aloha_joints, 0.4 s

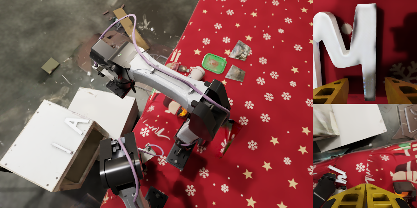R joints -5 84 79 -71 0 0, 298 -184 542, 23 -2 -97, -8 -100 0, 0. L joints -45 123 28 6 0 66, 151 12 212, 2 -2 -100, -94 35 -3, 39. Camera 37 19 1180, 18 -31 -93, -86 -50 0
[-0.788, 2.140, 0.496, 0.102, 0.001, 1.146, 0.42, -0.085, 1.471, 1.371, -1.235, 0.000, 0.004, 0.00]

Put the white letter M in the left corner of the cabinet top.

[-0.788, 2.157, 0.509, 0.092, 0.000, 1.141, 0.42, -0.085, 1.471, 1.371, -1.235, 0.000, 0.004, 0.00]
